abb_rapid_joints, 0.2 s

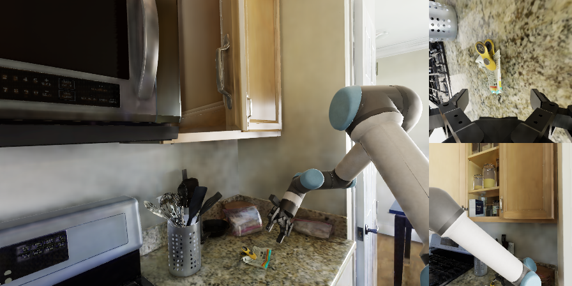R joints -222 -50 92 -105 -52 -39, 612 -169 76, 15 70 -70, -15 -68 -71, 85. Camera 178 614 497, 69 -72 -4, -72 -69 -3
MoveAbsJ [-222.2,-50.1,91.6,-104.6,-52.0,-39.4], vmax, fine, tool0;
g_MoveTo 84.9;

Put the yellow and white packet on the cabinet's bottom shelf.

MoveAbsJ [-221.6,-50.0,92.8,-106.4,-52.1,-38.4], vmax, fine, tool0;
g_MoveTo 45.0;
